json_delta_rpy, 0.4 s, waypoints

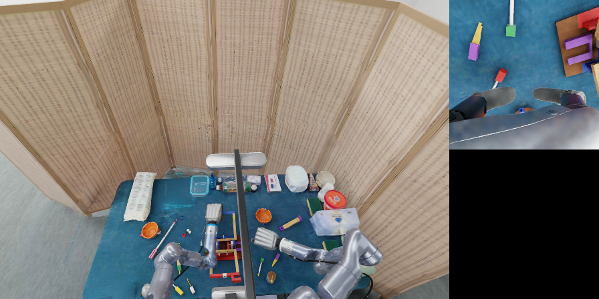R 342 -178 128, 15 -3 -99, 31 95 2, 21, tips -11 100 116, -23 126 134, -28 81 85, -45 83 78, -63 85 73. L 525 11 95, 35 -49 -80, 92 2 39, 12, tips -6 95 114, 14 112 143, 16 84 79, 34 90 74, 51 88 66. Camera -97 30 1247, 69 -3 -72, -4 -100 0

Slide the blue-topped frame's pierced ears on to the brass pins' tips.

{"right": {"position": {"x": -46.9, "y": 129.1, "z": -46.8}, "rotation": {"roll": -5.0, "pitch": -11.5, "yaw": 19.5}, "grip": 0.28, "thumb": {"thumb_x": -0.3, "thumb_y": -0.5, "thumb_z": 1.0}, "index": {"index_x": 0.0, "index_y": 1.0, "index_z": 0.2}}, "left": {"position": {"x": 0.0, "y": -0.1, "z": 0.1}, "rotation": {"roll": -0.1, "pitch": -0.1, "yaw": 0.0}, "grip": 0.00, "thumb": {"thumb_x": 0.0, "thumb_y": -0.1, "thumb_z": 0.2}, "index": {"index_x": 0.0, "index_y": -0.1, "index_z": 0.0}}}
